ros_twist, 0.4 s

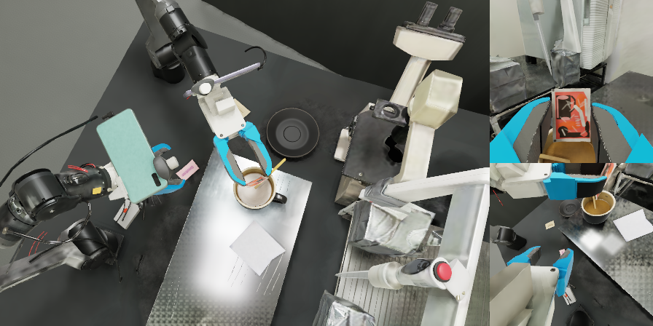R 149 -66 214, 34 49 -81, 61 -76 -21, 67. L 342 -60 289, 67 -74 -10, -74 -67 0, 41. Camera 372 -244 1014, -7 27 -96, 96 26 0

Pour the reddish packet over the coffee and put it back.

right_twist: {linear: {x: 0.000, y: 0.000, z: 0.000}, angular: {x: 0.00, y: 0.00, z: 0.00}}
right_gripper: {position: 0.066}
left_twist: {linear: {x: 0.000, y: -0.002, z: 0.001}, angular: {x: 0.00, y: 0.00, z: 0.00}}
left_gripper: {position: 0.037}
